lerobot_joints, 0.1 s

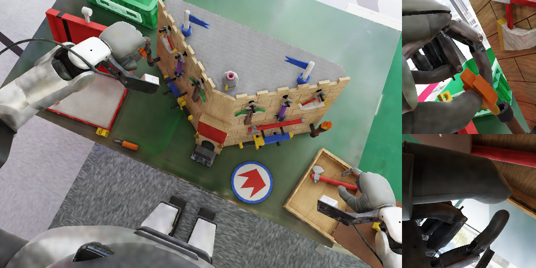R joints -20 -58 42 -81 41 1 -11, 401 -388 84, 2 12 -99, 99 16 4, 27, tips 97 95 121, 80 151 119, 44 105 59, 26 112 67, 5 111 69. L joints -44 40 -48 -89 -43 -27 11, 518 270 200, 28 7 -96, -87 43 -23, 10, tips 46 -114 133, 37 -143 127, 12 -108 69, -7 -113 76, -29 -111 74. Camera 183 -33 974, 22 9 -97, 36 -93 0
{"right_j1.pos": -20.0, "right_j2.pos": -57.6, "right_j3.pos": 42.3, "right_j4.pos": -81.4, "right_j5.pos": 41.2, "right_j6.pos": 1.3, "right_j7.pos": -10.7, "right_grip.pos": 29, "right_thumb_x.pos": 97.1, "right_thumb_y.pos": 94.9, "right_thumb_z.pos": 121.1, "right_index_x.pos": 79.9, "right_index_y.pos": 151.5, "right_index_z.pos": 119.1, "right_middle_x.pos": 44.2, "right_middle_y.pos": 104.8, "right_middle_z.pos": 59.5, "right_ring_x.pos": 25.9, "right_ring_y.pos": 111.9, "right_ring_z.pos": 67.1, "right_little_x.pos": 4.9, "right_little_y.pos": 111.4, "right_little_z.pos": 69.4, "left_j1.pos": -43.9, "left_j2.pos": 39.8, "left_j3.pos": -47.6, "left_j4.pos": -88.6, "left_j5.pos": -43.1, "left_j6.pos": -27.2, "left_j7.pos": 11.0, "left_grip.pos": 10, "left_thumb_x.pos": 45.8, "left_thumb_y.pos": -114.3, "left_thumb_z.pos": 133.1, "left_index_x.pos": 37.1, "left_index_y.pos": -142.6, "left_index_z.pos": 127.1, "left_middle_x.pos": 11.9, "left_middle_y.pos": -107.9, "left_middle_z.pos": 69.2, "left_ring_x.pos": -7.1, "left_ring_y.pos": -113.0, "left_ring_z.pos": 75.6, "left_little_x.pos": -28.9, "left_little_y.pos": -110.5, "left_little_z.pos": 74.2}

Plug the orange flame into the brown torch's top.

{"right_j1.pos": -22.2, "right_j2.pos": -55.5, "right_j3.pos": 44.3, "right_j4.pos": -75.4, "right_j5.pos": 46.7, "right_j6.pos": 1.9, "right_j7.pos": -8.9, "right_grip.pos": 27, "right_thumb_x.pos": 97.1, "right_thumb_y.pos": 95.0, "right_thumb_z.pos": 121.1, "right_index_x.pos": 79.9, "right_index_y.pos": 151.5, "right_index_z.pos": 119.1, "right_middle_x.pos": 44.2, "right_middle_y.pos": 104.8, "right_middle_z.pos": 59.4, "right_ring_x.pos": 25.9, "right_ring_y.pos": 111.9, "right_ring_z.pos": 67.1, "right_little_x.pos": 4.9, "right_little_y.pos": 111.4, "right_little_z.pos": 69.4, "left_j1.pos": -47.4, "left_j2.pos": 35.3, "left_j3.pos": -47.3, "left_j4.pos": -80.1, "left_j5.pos": -42.5, "left_j6.pos": -30.0, "left_j7.pos": 12.7, "left_grip.pos": 0, "left_thumb_x.pos": 45.8, "left_thumb_y.pos": -114.1, "left_thumb_z.pos": 133.2, "left_index_x.pos": 37.0, "left_index_y.pos": -142.4, "left_index_z.pos": 127.1, "left_middle_x.pos": 11.9, "left_middle_y.pos": -107.9, "left_middle_z.pos": 69.2, "left_ring_x.pos": -7.1, "left_ring_y.pos": -113.0, "left_ring_z.pos": 75.6, "left_little_x.pos": -28.9, "left_little_y.pos": -110.6, "left_little_z.pos": 74.2}
